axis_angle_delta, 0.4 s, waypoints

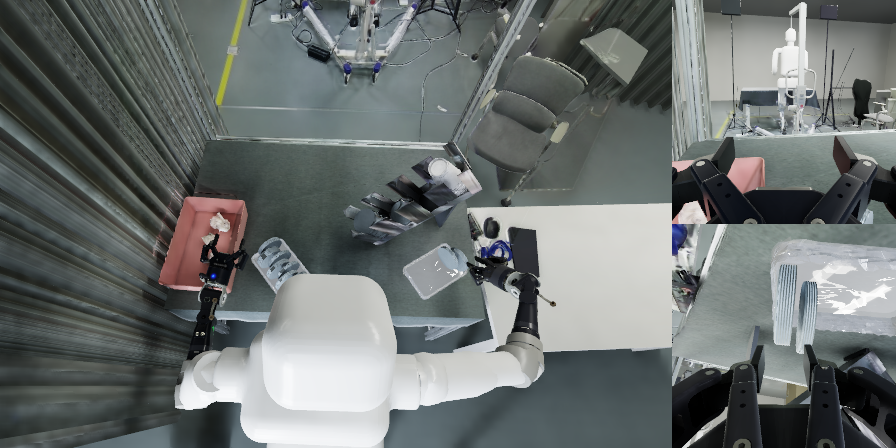R 382 -528 134, 63 34 -69, -54 84 -8, 36. L 436 319 210, 97 -19 13, -19 -98 1, 89. Camera -15 -25 1223, 44 -1 -90, 1 -100 2

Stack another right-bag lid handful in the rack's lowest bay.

right position: 0.5 -0.3 -1.8; rotation: 0.71 0.59 -0.39 4.9; gripper: 3.8
